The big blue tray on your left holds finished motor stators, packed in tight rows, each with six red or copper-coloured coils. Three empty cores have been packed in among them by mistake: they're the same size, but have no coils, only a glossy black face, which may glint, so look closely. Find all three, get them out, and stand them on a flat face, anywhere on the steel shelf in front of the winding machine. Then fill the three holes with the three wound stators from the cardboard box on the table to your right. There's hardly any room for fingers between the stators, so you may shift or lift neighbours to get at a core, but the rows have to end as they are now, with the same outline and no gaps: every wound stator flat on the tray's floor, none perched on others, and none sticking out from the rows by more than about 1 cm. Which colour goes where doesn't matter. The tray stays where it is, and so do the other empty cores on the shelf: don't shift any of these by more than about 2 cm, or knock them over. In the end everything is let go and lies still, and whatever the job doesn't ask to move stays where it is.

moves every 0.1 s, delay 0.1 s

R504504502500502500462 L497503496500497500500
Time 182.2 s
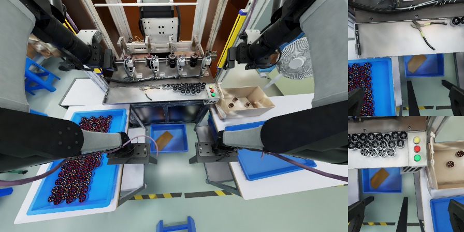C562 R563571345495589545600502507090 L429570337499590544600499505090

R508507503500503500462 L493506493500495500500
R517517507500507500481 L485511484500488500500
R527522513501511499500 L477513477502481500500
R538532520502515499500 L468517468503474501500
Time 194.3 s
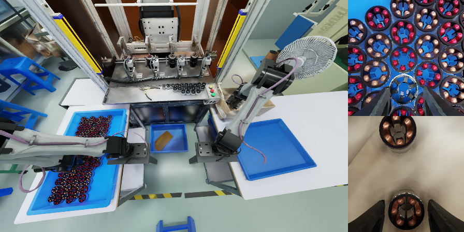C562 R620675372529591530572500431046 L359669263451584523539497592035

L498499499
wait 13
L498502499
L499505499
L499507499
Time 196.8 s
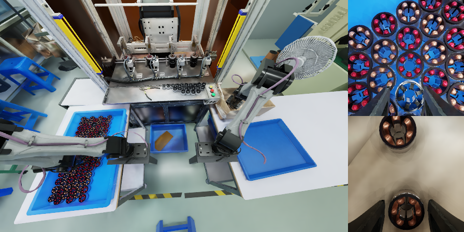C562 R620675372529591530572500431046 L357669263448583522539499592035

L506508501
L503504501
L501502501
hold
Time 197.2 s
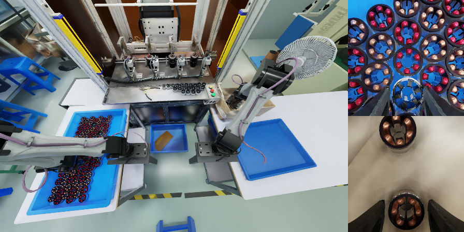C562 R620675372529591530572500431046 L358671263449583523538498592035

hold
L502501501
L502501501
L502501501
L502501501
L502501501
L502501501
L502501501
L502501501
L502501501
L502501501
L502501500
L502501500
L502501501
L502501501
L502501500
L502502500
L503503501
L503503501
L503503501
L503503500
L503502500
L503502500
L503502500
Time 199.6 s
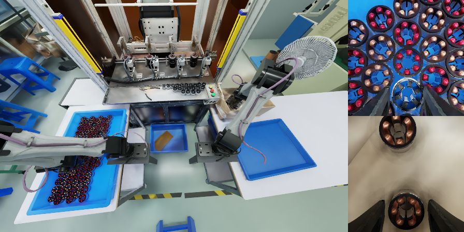C562 R620675372529591530572500431046 L358671263449583523539499592035

L503502500
L503502500
L501501500
L499499501500500501500
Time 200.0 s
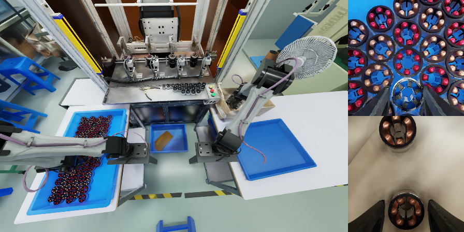C562 R620675372529591530572500431046 L358671263449583523539499592035

L499498501
L500498500500500500500
hold
L501498500
L502496500500500499500
L502494500
L502491500
L503489500
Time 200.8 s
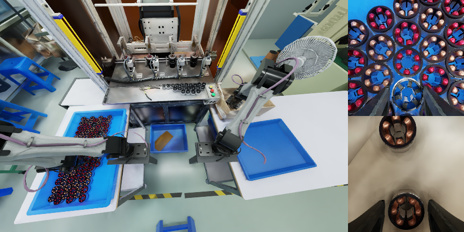C562 R620675372529591530572500431046 L358671263449583523539499592035

L501489500
L495488499
L493488498
L492488498
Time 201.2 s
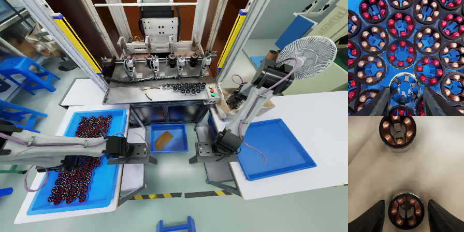C562 R620675372529591530572500431046 L360672264452584524539496592035

L492488498
L492488498
L491488498499500503500
L491490498499500503500
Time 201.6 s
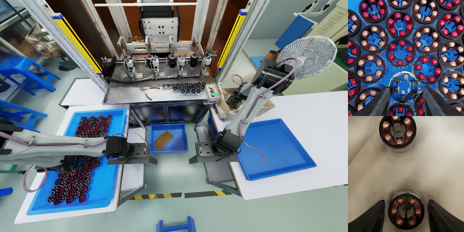C562 R620675372529591530572500431046 L361670264452585524539496592035

L493494498
L494497498
L495499499
L495499499
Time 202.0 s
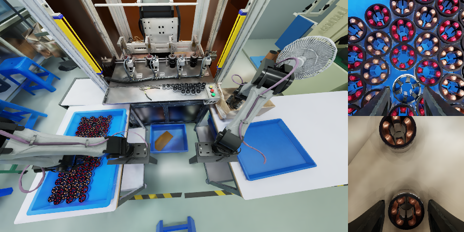C562 R620675372529591530572500431046 L360669263451584523539497592035

L496499499
L498500499
L499500500
hold
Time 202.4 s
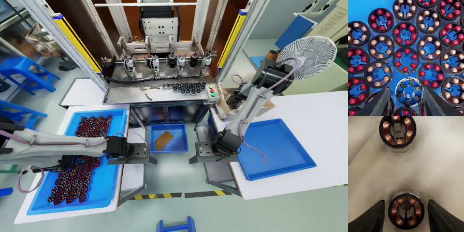C562 R620675372529591530572500431046 L359668263450584523539498592035

hold
L501502502
L502504505
L502504505
L503507504
L505511503
L507512503
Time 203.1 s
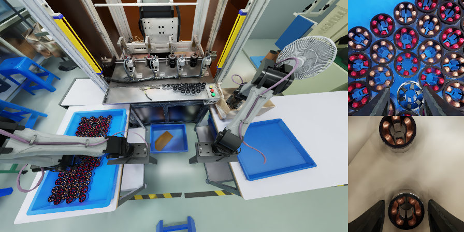C562 R620675372529591530572500431046 L357668263449583522540500592035

L507512503
L506510503
L506509503
L506508503
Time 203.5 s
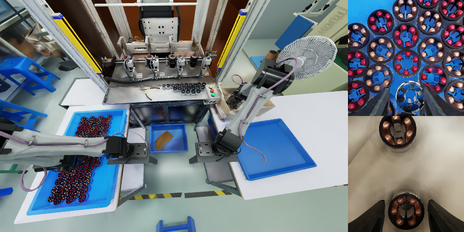C562 R620675372529591530572500431046 L358670263449583522539500592035

L506507503
L506507503
L506507503
L506506503
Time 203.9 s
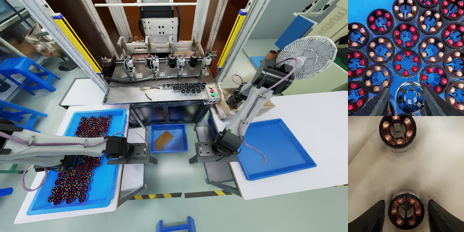C562 R620675372529591530572500431046 L358671263449583522539500592035

L505503501
L503502500
L502501500
hold
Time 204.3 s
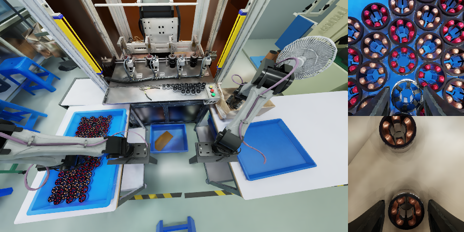C562 R620675372529591530572500431046 L359671264450583523539498592035

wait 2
R501500500500500500495 L501500500500500500495
R500500500500500500495 L501500500500500500495
R500500500500500500490 L501500500500500500490
R501500500500500500490 L500500500500500500495
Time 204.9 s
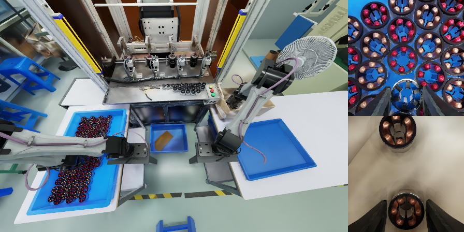C562 R620675372529591530572500431040 L359672264450583523539498592033

R500500500500500500490 L500500500500500500495
R500500500500500500490 L500500500500500500495
R500500500500500500495 L500500500500500500505
R500500500500500500495
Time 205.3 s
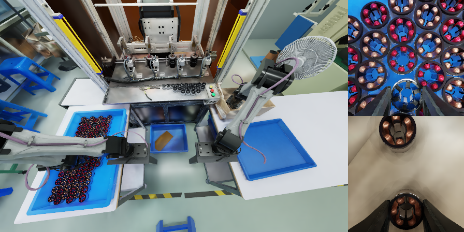C562 R620675372529591530572500430034 L359672264450584523539498592032

R500500500500500500495
R500500500500500500505
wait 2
R501496500 L499499500
R500492500 L498498500
R500480500 L498493500
R500469500 L498489500
R501451501 L498484500
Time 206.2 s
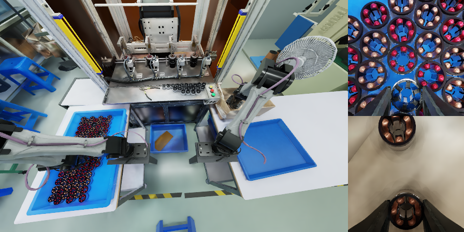C562 R620674371528592528572500431034 L359672264450584523539498592032

R503437505 L497480500
R503431504 L497477500
R502431502 L497476500
R501433501500499500500 L499468501500503501500
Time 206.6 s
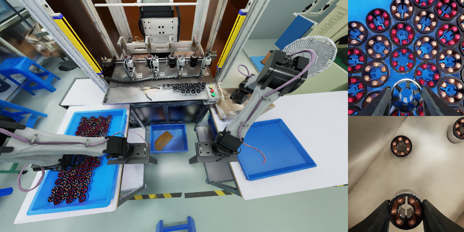C562 R620657372529591530572500430034 L359667264450584523539498592032

R501433501500497500500 L501461502500505501500
R497438500500493500500 L508457515500508500500
R493444499500489500500 L515458529500511500500
R474457498500486501500 L527465550501513498500
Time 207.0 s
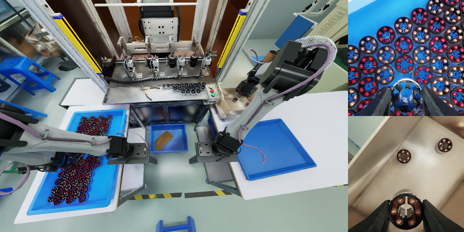C562 R620639373529591531574500432034 L359656265449583523541500591032

R458465498500484501500 L536471564501514497500
R436475498501481501500 L540474569501512497500
R420483496501479501500 L539474568501510498500
R413488495501478501500 L536473566500508499500
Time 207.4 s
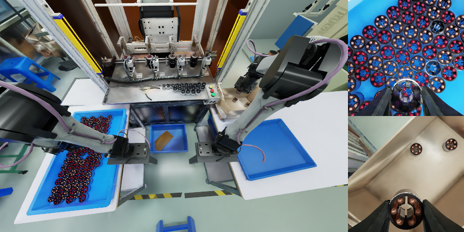C562 R607630370524591534583499444034 L369646287455583533558499581032

R414488496502479501500 L534473565500506499500
R417487498503480500500 L537475562500505499500
R418487498503481500500 L537475560500504499500
R418489498503483500500 L537474559500504500500
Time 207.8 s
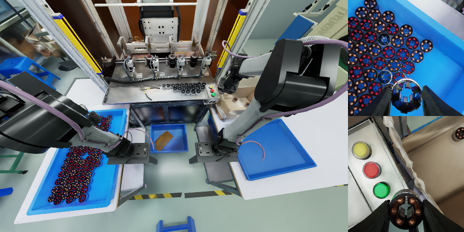C562 R577628367513592538595499468034 L383639312463584539571499570032

R420491498502484500500 L536472560501504501500
R421493499502485500500 L541474559502504502500
R422495499502486500500 L545477557502504502500
R422496501502486500500 L547481555501503502500
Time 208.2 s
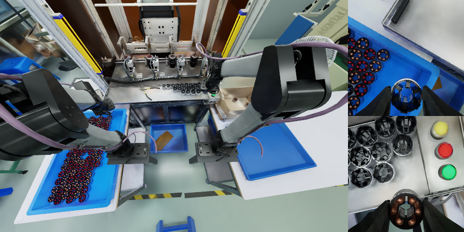C562 R548627365504591540600500491034 L399634333470585544581499559032

R421497505502486500500 L548484555501503502500
R420498509502486500500 L544484552501502502500
R420499511502486500500 L539484548502502502500
R419499509502485500500 L528490538503500502500
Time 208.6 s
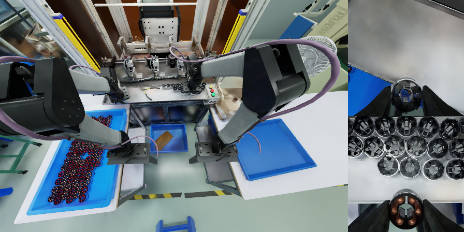C562 R520627364495591540599500513034 L418632351475585546588499548032

R419499509502485500500 L520497530502500502500
R421500508501485500500 L508507518502498502500
R424501508501486500500 L500511514503498502500
R437505507500488500500 L496507512505497502500
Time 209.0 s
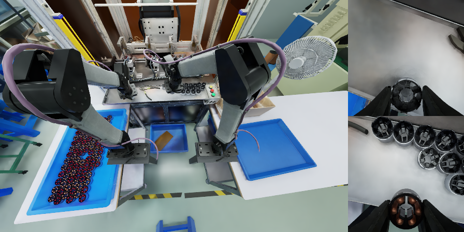C562 R492628364487591539595500532034 L426635358477587545589500546032

R449509505500489500500 L496505511506498503500
R468516503500493499500 L496503508505498503500
R480520502500495499500 L496502508504499503500
R488524503 L497499508504499502500
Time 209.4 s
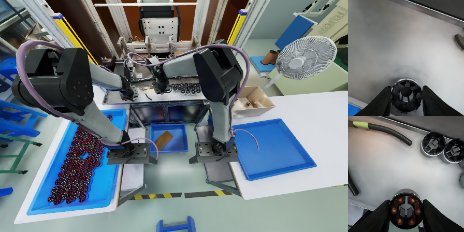C562 R477631364483591537591499542034 L425639359476586545588500547032

R491524506 L497498506503499502500
R492521506502499502500 L498498503
R494520504 L498498502
R495517504 L498498502
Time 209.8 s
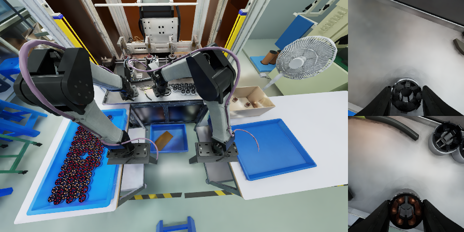C562 R476638364484592537591499542034 L425639361476585547588499547032

R495515503 L498498502
R495511503 L498498502
R496508503 L498498502
R496506502 L499498502
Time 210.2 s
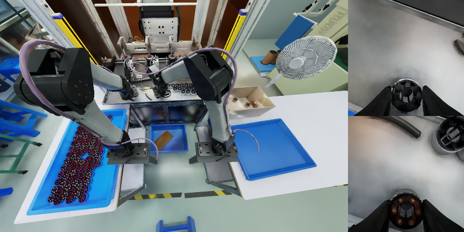C562 R476640365483591537591499542034 L425639361474584547588500548032

R496506502 L500499502
R497506501
R497506501
R498506501
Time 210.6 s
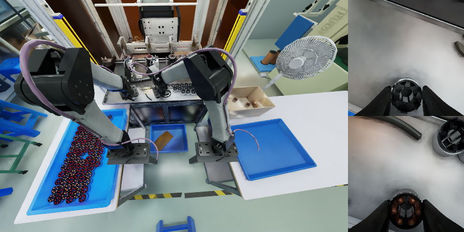C562 R475641365483591538591500542034 L425639361474584548588500548032

R498504500
R499502500
hold
hold
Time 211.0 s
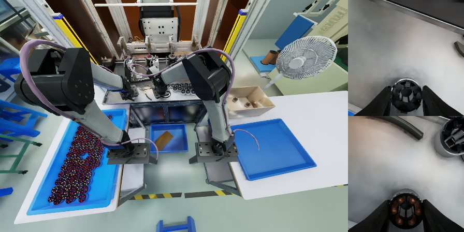C562 R475642365483591538590500543034 L425639361474584548588500548032

R499500499500499500519 L500499500500500500514
R499500499500499500519 L500499500500500500512
R500500499499499500511 L500499500500500500507
hold
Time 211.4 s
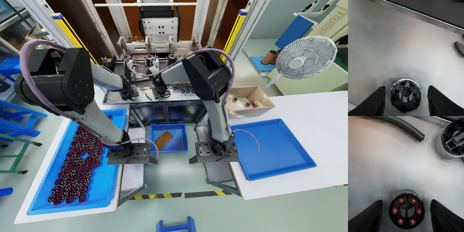C562 R475642365482591538590500543052 L425639361474584548588500548044

hold
hold
R502494499500502500500 L500493500500501500500
R502488500500503499500 L500486500500503500500
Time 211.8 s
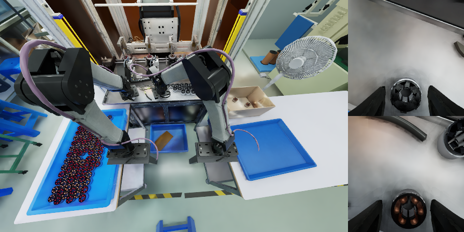C562 R474642365481591538590500544052 L425639361474584548588500548044

R503472500500506500500 L504475501500505500507
R503456501500509500500 L508464502501508500507
R511446503502512501500 L525467505502511499500
R520441504504514502500 L540478504501513499500
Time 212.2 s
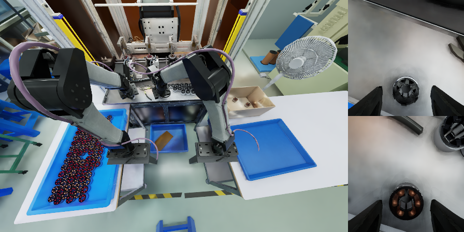C562 R475640364485592535591499541052 L425633361474583549589501546050

R543452502504516501500 L561492502498516499500
R559466502503517501500 L572497501497516499500
R581482502501519499500 L577495504499515499500
R591488503501521499500 L577496505499513499500
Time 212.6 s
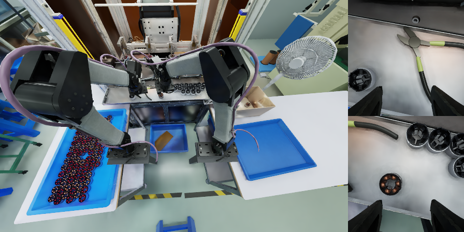C562 R486629363488592538595500530052 L446629363485583553596500527050

R590487504503520500500 L566500504499510500500
R586483505505519501500 L555502503499508501500
R582481507507518502500 L535507502499504501500
R582483507507517501500 L521511502499502501500
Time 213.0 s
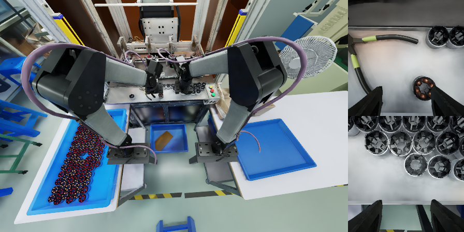C562 R516629363498593536600499509052 L471629366494583555599499511050

R579485505506515501500 L508514501
R576487504505514501500 L504514503
R565487503505511501500 L502508504
R555487503504509501500 L501505502
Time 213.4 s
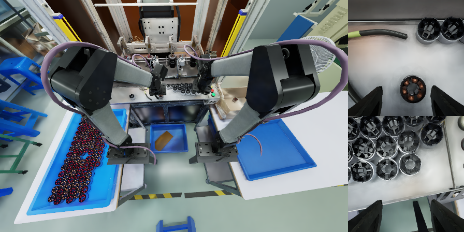C562 R543628364506593537599498488052 L474633366494584554599500511051

R537488503504505501500 L500503500
R526488503504503501500 L499503499
R513489503504501500500 L499504498
R506489503504500500500 L498504498
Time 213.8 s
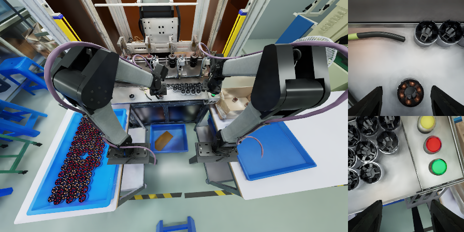C562 R556628365508593537598499481052 L474633367494583555599499511051

R503489503505500500500 L498504498
R503488503505500500500 L498504498
R503488503505501500500 L499503499
R503488504505501500500
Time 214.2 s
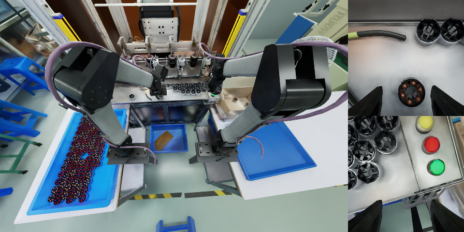C562 R556628365508593537598499482052 L474634366494583555599500511051

R503490503504501500500
R503495502
R502499500
hold
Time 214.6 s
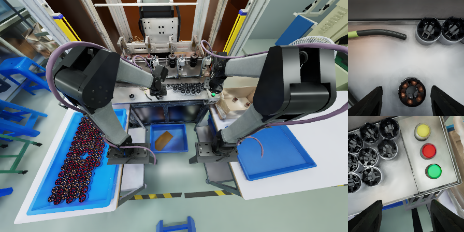C562 R557625366508591541598500481052 L474635366494584554599500511051

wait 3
L502503500
L504506500
L504506500
L505506500
L504506500
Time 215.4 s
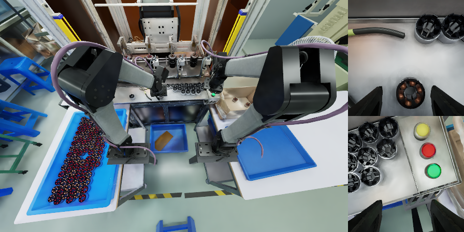C562 R557625365508591540598500481052 L475636366494584554599501511051

L504506501
L503507500
L502507500
L501506500
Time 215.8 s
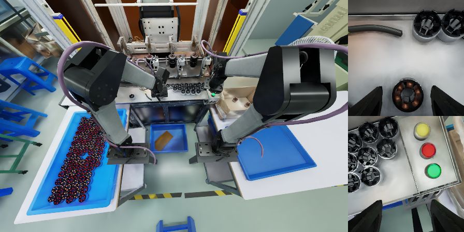C562 R557625365508591540598500481052 L475638366494584554599501511051

L501505500
L502502501
hold
L501500501500500500495
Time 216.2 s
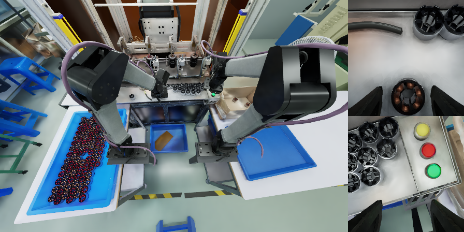C562 R557625365508591540598500481052 L475640366494584554599501511051

L501499500500500500495
L501500500500500500490
L501499500500500500490
L501499500500500500490
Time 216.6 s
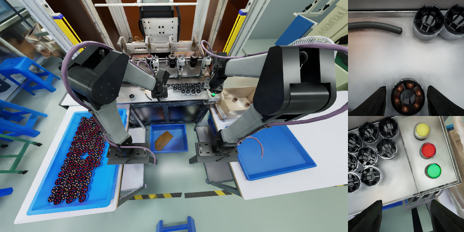C562 R557625365508591540598500481052 L475640366494584554599501511040

L501499501500500500490
L501499501500500500490
L500499501500500500490
L500499501500500500495
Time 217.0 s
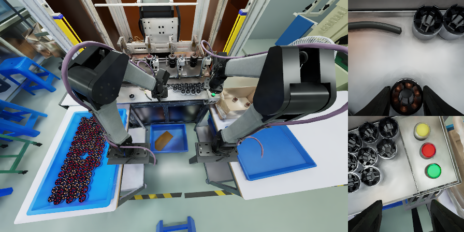C562 R557625365508591540598500481052 L476640366494584554599501511033

L500499501500500500495
L500499501500500500495
L500499501500500500505
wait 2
R506500501500502500500 L500495501
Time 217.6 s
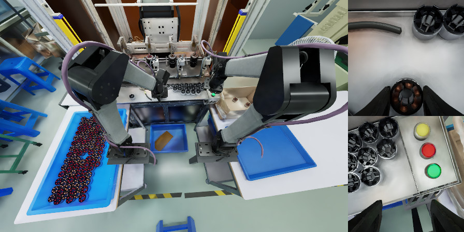C562 R557625365508591540598500481052 L476640366494584554599501511033

R513500501501503500500 L500490501
R529501502502507499500 L500476501500497499500
R540502503503510498500 L500463501501495499500
R556502505504515497500 L490457500502492499500
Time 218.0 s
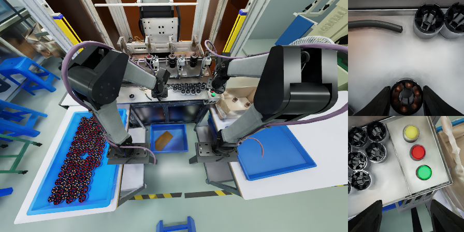C562 R563625366511591541597500475052 L476639366492585552599502512033

R568503507505518495500 L480456497503491499500
R578504508506520494500 L458471491502489500500
R583508509505521494500 L440485488501488500500
R584507512505521494500 L421496484500485500500
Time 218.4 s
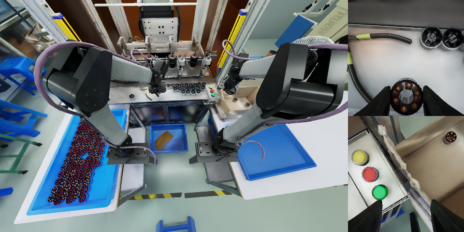C562 R585626366522588542589499455052 L470628366489584553598500520033

R585503516507521493500 L415501481500486501500
R587500518508522492500 L417499483501488500500
R588501516508522492500 L420496486503490499500
R589502515507523493500 L422495486504492499500
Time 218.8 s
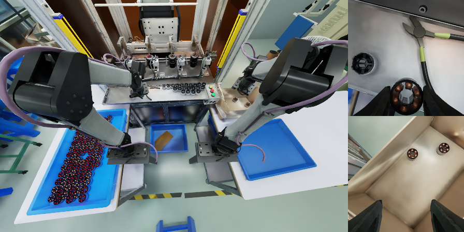C562 R613627369537584539576497435052 L440630358477585546591503541033

R588503513507524493500 L424496485505493499500
R583506512507524494500 L428498478505494499500
R577509509507523494500 L430499474505494499500
R559523507506519496500 L437499464505493500500
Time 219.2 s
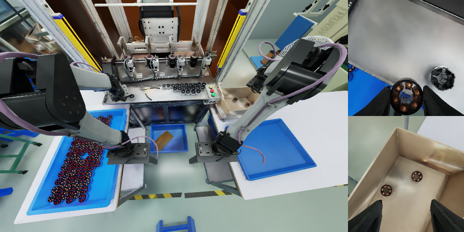C562 R640628373551579534558497419052 L412631349470586541583502556033

R545534505504515497500 L442499456505492501500
R526547504502509498500 L451501447505492501500
R515552505502505499500 L456503442505492501500
R509553505502503498500 L460507439505493502500
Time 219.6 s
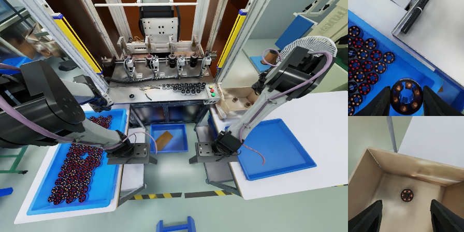C562 R653638374557577529547498412052 L392634330463586535571502571033

R507554504502503498500 L463510438505494502500
R505553501502503499500 L465513438505495503500
R503550500501503499500 L465514440506496504500
R503542500501503499500 L465515442506497505500
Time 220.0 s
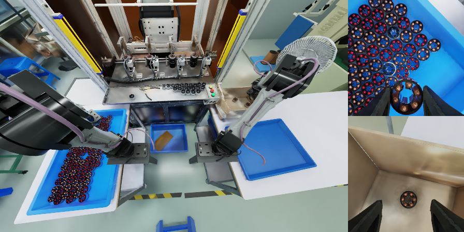C562 R654652375557577529546499411052 L379639304459587527556500583033

R503537500502502499500 L465518442505497505500
R503532500 L465518442504497506500
R502531499 L463517443504497507500
R501525498 L462513450504498508500
